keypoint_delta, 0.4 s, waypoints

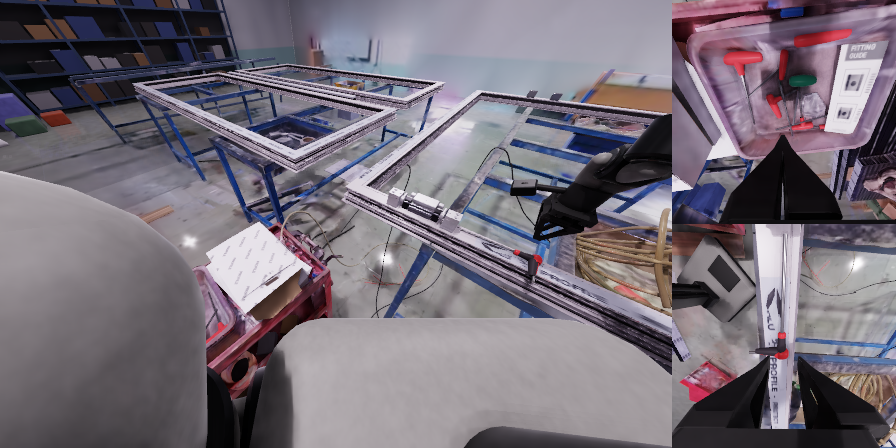R 494 343 303, 0 100 1, 64 0 77, 33. L -462 483 168, -4 100 2, -78 -2 -63, 0. Base. Camera 664, 0 72 70, 100 0 0

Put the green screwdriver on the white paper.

R500500500497500497503500504 L470563478504499498507499494 B500500500
